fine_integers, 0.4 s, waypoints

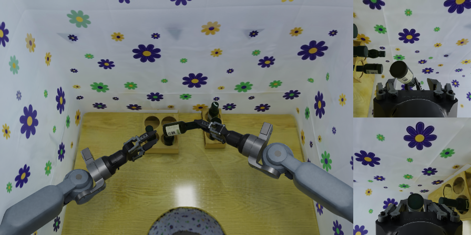R 499 -59 281, 55 80 -23, 4 -30 -95, 32. L 450 93 279, 57 -82 -1, 1 0 100, 65. Camera 9 7 1182, 50 1 -87, 0 -100 -1
49936,-5888,28101,-18086,3640,-5691,3173,44981,9322,27865,15207,4835,4723,6496

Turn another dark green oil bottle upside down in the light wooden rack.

49303,-6670,27946,-15864,4474,-5003,0,45537,8786,28012,15179,4835,4741,6562
